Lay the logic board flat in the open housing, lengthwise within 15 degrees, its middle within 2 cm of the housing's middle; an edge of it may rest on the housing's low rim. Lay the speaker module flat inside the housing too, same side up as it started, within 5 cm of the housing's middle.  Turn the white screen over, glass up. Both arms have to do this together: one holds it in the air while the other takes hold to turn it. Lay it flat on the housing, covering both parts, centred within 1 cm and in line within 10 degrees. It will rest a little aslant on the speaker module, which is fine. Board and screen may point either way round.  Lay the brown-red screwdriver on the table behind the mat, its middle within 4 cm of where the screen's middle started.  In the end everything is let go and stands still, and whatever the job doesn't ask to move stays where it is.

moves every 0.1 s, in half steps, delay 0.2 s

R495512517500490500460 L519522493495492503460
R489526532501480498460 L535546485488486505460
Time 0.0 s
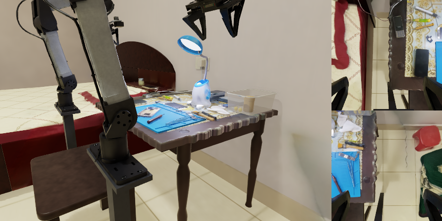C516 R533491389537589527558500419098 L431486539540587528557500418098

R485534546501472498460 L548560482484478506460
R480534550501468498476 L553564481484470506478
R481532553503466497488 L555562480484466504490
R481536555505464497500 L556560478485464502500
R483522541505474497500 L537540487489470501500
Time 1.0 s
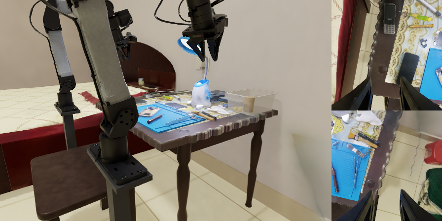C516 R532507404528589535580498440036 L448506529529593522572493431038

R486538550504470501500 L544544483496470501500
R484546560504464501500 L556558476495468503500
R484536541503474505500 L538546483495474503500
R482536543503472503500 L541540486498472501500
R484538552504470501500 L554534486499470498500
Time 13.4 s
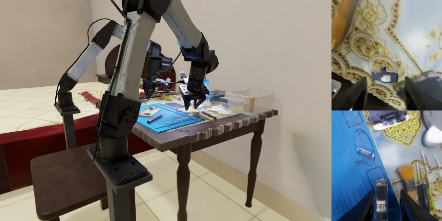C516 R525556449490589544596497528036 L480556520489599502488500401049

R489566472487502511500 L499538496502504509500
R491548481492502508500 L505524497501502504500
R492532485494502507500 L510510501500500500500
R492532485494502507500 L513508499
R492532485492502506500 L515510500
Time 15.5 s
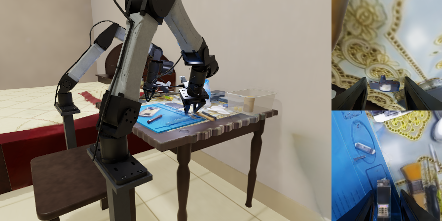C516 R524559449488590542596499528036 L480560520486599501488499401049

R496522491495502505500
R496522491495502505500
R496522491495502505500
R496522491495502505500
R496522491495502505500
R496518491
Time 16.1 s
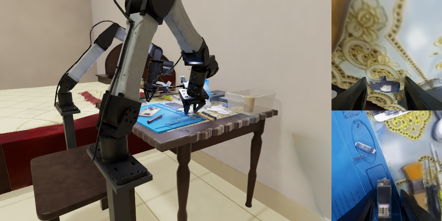C516 R524560448488590542596500527036 L481560520486599501488499401049

R496518491
R496518491
R496518491
R496518491
R496518491
R496516491
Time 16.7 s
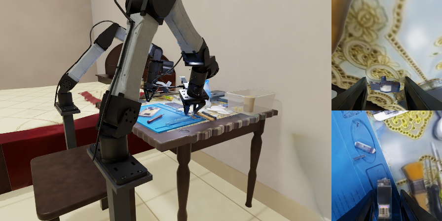C516 R524560448488590542596501527036 L481560520486599501488499401049

R496516491
R496516491
R496516491
R499518496498500501492 L500504500500500500492
R500518500500500500492 L500506500500500500492
R501518498498500499484 L499504498499500502484
R502518494496500499484 L496504499499500502484
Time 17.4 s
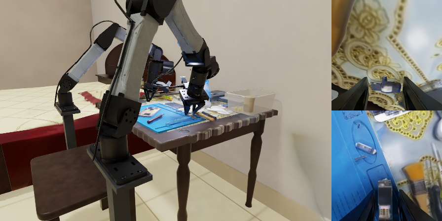C516 R524560449487589543596501527030 L481560520487599502488500401044

R498518491494500500486 L494504498499500502484
R497518489494500500488 L494506500499500502484
R497518489494500500492 L492506500499500504485
R495518488494500500492 L492504500499500504485
R494518490494500500492 L492506500499500504492
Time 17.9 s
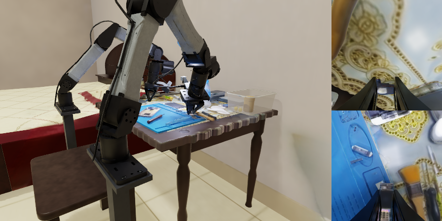C516 R525560450488588545596500527019 L482560520488599502488500401024

R494518490494500500490 L492506500499500504492
R495490488497500497490 L492504500499498504492
R495460488502500494490 L492504500
R498444491505500491490 L494482500501500498490
R502426499510500486490 L494460500502500492490
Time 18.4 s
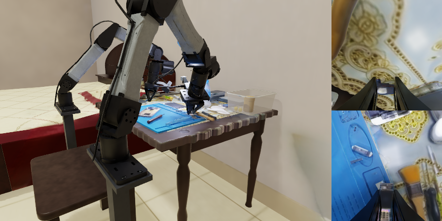C516 R525560450488588545596500527018 L482560520488599502488500401024

R508412508515502483490 L498444501503500488490
R511402513519502483490 L499430502504498485490
R483404508514506485490 L482416483501498488490
R454408502510510486490 L462412465498498491490
R448420502507510489490 L457426461497498495490
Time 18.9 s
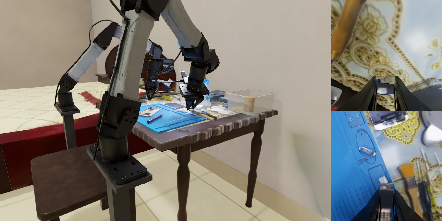C516 R524554448491588547597496525018 L482556520491600503488502401024

R440440508508516492490 L443432457496498501490
R435464509507522496490 L431438456495496503490
R429474509507524498490 L426438453495496505490
R432466523506530500490 L432436454497494503490
R435456534508536500490 L437440458497494503490
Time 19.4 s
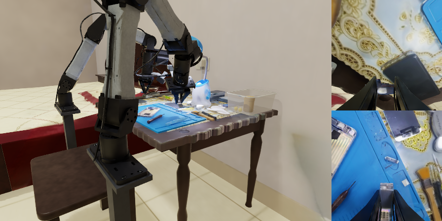C516 R511549448495588547598495520018 L475547514491600503486501401024

R437450541508540500490 L438448462497494503490
R441452548508542500490 L444456468497494503490
R447454556510544501490 L451460474498494501490
R453452566513544499490 L455464475496496501490
R478450558513536497490 L462470481
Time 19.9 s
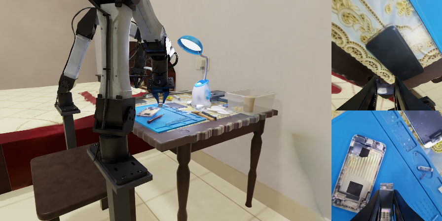C516 R493550453500590544600498504018 L467539507487599502486501401024

R483460553515532498490 L472476490
R486464552518530497490 L478480498500496500490
R479468554518526497490 L479482500
R479464552518524497490 L481484503
R491458547518518497490 L481484503
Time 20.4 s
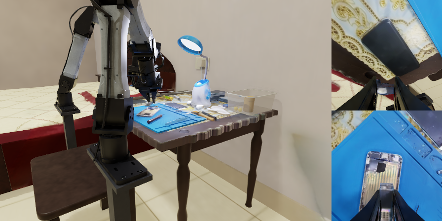C516 R485551460506590544599500486018 L465538506487599502487500401024

R494456544518516497490 L481484503
R497456543518514497490 L481484501
R493458542518512497490 L481484501
R493458542518510497490 L482484499
R493458542518508497490 L481484501
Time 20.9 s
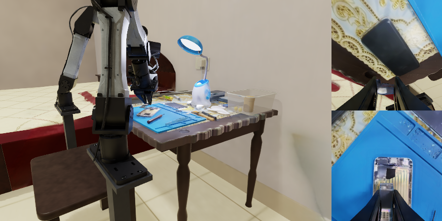C516 R481553463510590544597501477018 L464538505487599502487500401024

R495456540518506495490 L481484501
R500452531518504497490 L482484499
R504450524516502496490 L482484499
R504450522516500496490 L482484499
R504450522516500496490 L484484500
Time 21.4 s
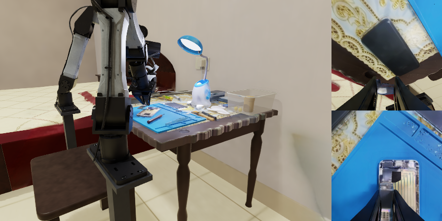C516 R479554464511589544597501474018 L464538505487599502487500401024

R504450524516500496490 L482484499
R502450521516500496490 L487486501
R502450521516500496490 L487490501
R504450522514500495490 L487492501
R504450522514500495490 L487492501
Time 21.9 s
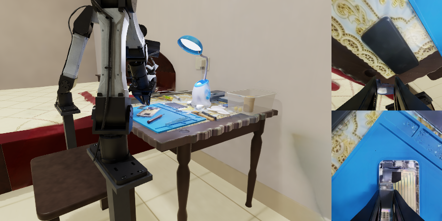C516 R479554465511589545596501474018 L464537505487599502487500401024

R504450522514500495490 L487492501
R504450522516500496490 L489492501
R504450522516500496490 L489492501
R502450521514500495490 L492492500
R502452521514500495490 L491494502
R504450522516500496490 L491494502
R504450522516500496490 L491494502
R504450522514500495490 L492494500
R502450521514500495490 L494494500
R502450521516500496490 L496496501
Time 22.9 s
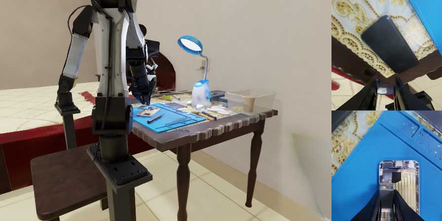C516 R479554465511589545596501474018 L463536505487599502487500401024

R504450522514500495490 L496496501
R504452522514500495490 L496496501
R504450522516500496490 L496496501
R502450521514500495490 L496496501
R502450521514500495490 L496496501
R504450522514500495490
R504450522514500495490
R504450522516500496490
R500500500500500500490 L500500500
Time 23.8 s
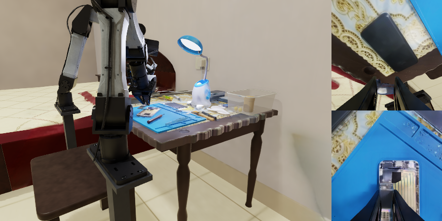C516 R479554465511589545596501474018 L462535505487599502487500401024

hold
hold
R500484506
R500478508507500498490
R502464515511500497490
R503440526518500497490
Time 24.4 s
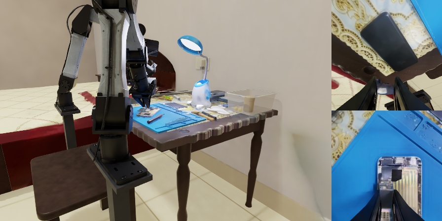C516 R479557464511590542596501474018 L462536505487599502488500401024

R504430530520500495490
R504430530520500495490
R504430530520500495490
R504432530520500495490
R505432528520500495490
R504444524516500496490
R503456519513500497490
R503462519511500497490
R503462519511500497490
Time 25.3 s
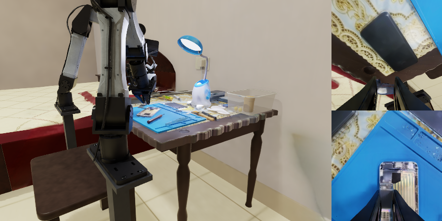C516 R479553465511588546596502474018 L462536505487599502488500401024

R503462518511500497490
R503462518511500497490
R503462519511500497490
R503462519511500497490
R503462519511500497490
R503462518511500497490
R503462519511500497490
R504466516509500496490
R503470513509500496490
R503472511507500496490
R503472511507500498490
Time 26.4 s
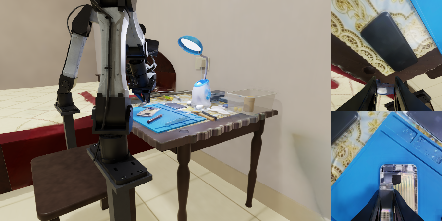C516 R479552466511588547596502474018 L462536505487599502488500401024

R501474511507500498490
R501474511507500498490
R502474509507500498490
R501474511507500498490
R501474511507500498490
R501474511507500498490
R501474511507500498490
R501474511507500498490
R502478507507500498490
R501486502
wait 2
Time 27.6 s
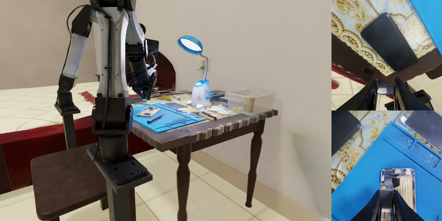C516 R480548467512586550596502474018 L462535505487599502488500401024

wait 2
R503522503494500498490
R505536504488502497490
R507544506486502498490
R506554502484502500490
R502556494484502500490
R502548492485502500490
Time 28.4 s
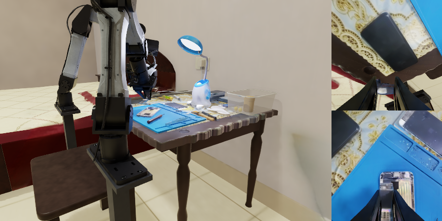C516 R481549469513586549596500473018 L462535505487599502488500401024

R500542492487500501490
R500542492487500501490
R500544492487500501490
R500544492487500501490
R496536491489500503490
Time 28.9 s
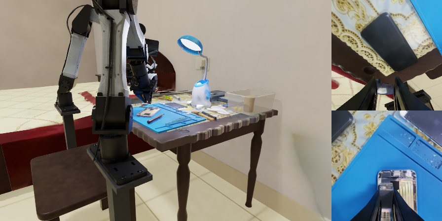C516 R481554468514588545596499473018 L462535505487599502488500401024

R494528490493498504490
R494526492493498504490
R494526490493498504490
R494526490493500504490
R494526490493500504490
R494526490493498504490
R494526490493498504490
R494526490493498504490
R494526490493500504490
R494526490493500504490
R494526490493500504490
R494526490493500502490
R496526491493500502490
R496526491493500502490
R492532485490500506490
R489538480488500507490
R483546479485498508490
R480550476485498508490
R480550476485498508490
R490534483491500504490
R503520488494502500490
